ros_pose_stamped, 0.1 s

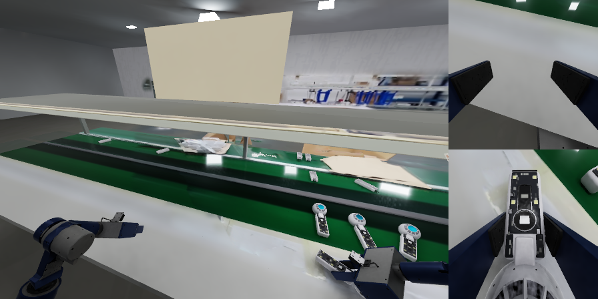R 430 -413 35, 43 37 -82, 66 -75 1, 44. L 520 380 102, 62 0 -79, 0 -100 0, 86. Base. Camera 110 -8 648, 91 2 -42, 2 -100 0
right_pose: {position: {x: 0.4304, y: -0.4130, z: 0.0355}, orientation: {x: -0.894, y: -0.335, z: -0.279, w: 0.101}}
right_gripper: {position: 0.0436}
left_pose: {position: {x: 0.5203, y: 0.3805, z: 0.1024}, orientation: {x: -0.945, y: 0.001, z: -0.327, w: 0.001}}
left_gripper: {position: 0.0860}
base: {forward: 0.0000, left: 0.0000, turn_left: 0.000}

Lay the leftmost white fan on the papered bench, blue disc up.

right_pose: {position: {x: 0.4274, y: -0.4143, z: 0.0249}, orientation: {x: -0.895, y: -0.334, z: -0.278, w: 0.102}}
right_gripper: {position: 0.0000}
left_pose: {position: {x: 0.5204, y: 0.3805, z: 0.1022}, orientation: {x: -0.945, y: 0.001, z: -0.327, w: 0.001}}
